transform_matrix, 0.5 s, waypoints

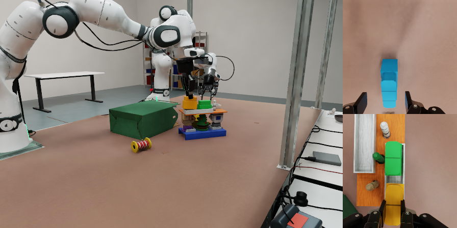R 540 46 210, 10 12 -99, 79 -62 0, 24. L 337 611 88, 15 -48 -87, 95 30 0, 60. Camera 1120 -907 397, -57 79 -24, 81 58 0
right matrix: 0.610 0.786 0.098 0.540 0.776 -0.618 0.125 0.046 0.158 0.000 -0.987 0.210; gripper: 0.024
left matrix: -0.260 0.954 0.151 0.337 0.827 0.300 -0.475 0.611 -0.499 0.002 -0.867 0.088; gripper: 0.060

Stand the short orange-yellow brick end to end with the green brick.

right matrix: 0.582 0.800 0.149 0.542 0.774 -0.600 0.202 0.052 0.251 -0.002 -0.968 0.212; gripper: 0.000
left matrix: -0.260 0.954 0.151 0.337 0.828 0.300 -0.474 0.611 -0.498 0.002 -0.867 0.088
